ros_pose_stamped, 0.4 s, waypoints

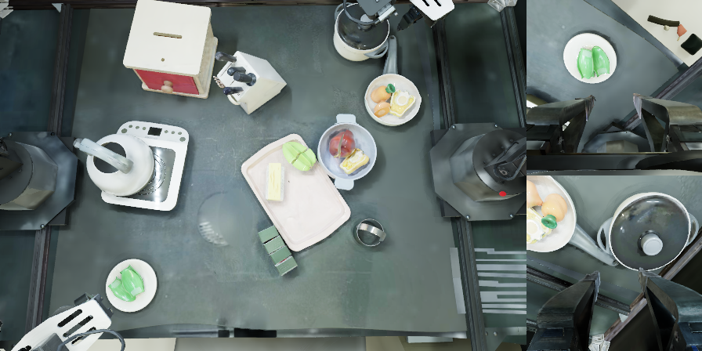R 278 -271 140, 2 1 -100, 85 52 2, 37. L -241 282 130, 17 12 -98, -57 82 1, 43. Camera -141 -11 708, 20 -1 -98, -2 -100 1
right_pose: {position: {x: 0.2780, y: -0.2713, z: 0.1405}, orientation: {x: 0.489, y: 0.872, z: 0.010, w: 0.008}}
right_gripper: {position: 0.0366}
left_pose: {position: {x: -0.2414, y: 0.2817, z: 0.1296}, orientation: {x: -0.300, y: 0.948, z: 0.035, w: 0.098}}
left_gripper: {position: 0.0432}

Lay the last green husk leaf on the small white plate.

right_pose: {position: {x: 0.2780, y: -0.2712, z: 0.1405}, orientation: {x: 0.489, y: 0.872, z: 0.010, w: 0.008}}
right_gripper: {position: 0.0376}
left_pose: {position: {x: -0.2466, y: 0.2826, z: 0.1379}, orientation: {x: -0.303, y: 0.949, z: 0.030, w: 0.088}}
left_gripper: {position: 0.0439}
